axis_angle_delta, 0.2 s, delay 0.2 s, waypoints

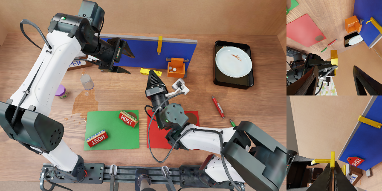R 308 -31 257, 95 26 17, 24 -27 -93, 3. L 331 51 287, 8 -68 -73, 90 -26 34, 57. Camera -47 1 799, 45 0 -89, 1 -100 1

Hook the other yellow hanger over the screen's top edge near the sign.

right position: 0.0 0.2 -0.3; rotation: -0.29 0.12 -0.95 0.4; gripper: 0.0
left position: -0.4 -0.2 -0.6; rotation: -0.36 0.93 0.11 2.7; gripper: 5.8
